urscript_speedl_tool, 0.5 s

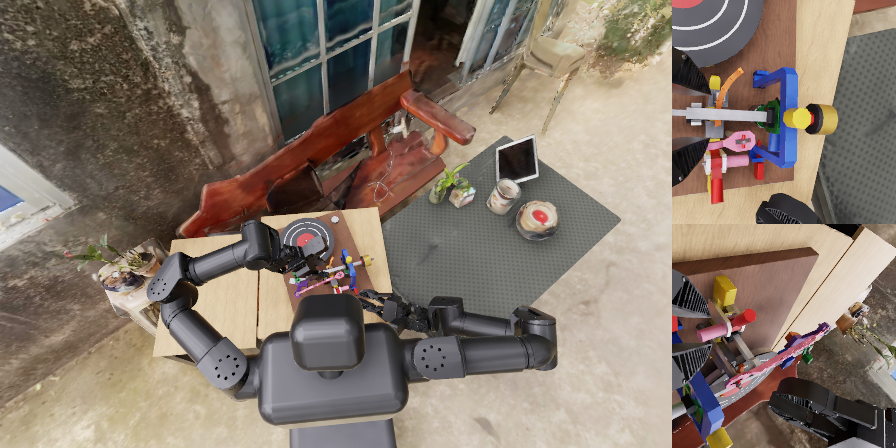R 67 1186 358, -87 27 42, 11 -72 68, 21. L -68 1120 441, 49 85 18, 33 1 -94, 36. Camera 1300, -2 87 49, 100 2 0

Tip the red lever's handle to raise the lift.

speedl(in_tool([0.014, -0.009, 0.017, -0.07, 0.02, -0.09]), a=5) # right
rq_move(202) # right
speedl(in_tool([0.000, 0.000, 0.000, 0.00, 0.00, 0.00]), a=5) # left
rq_move(157) # left
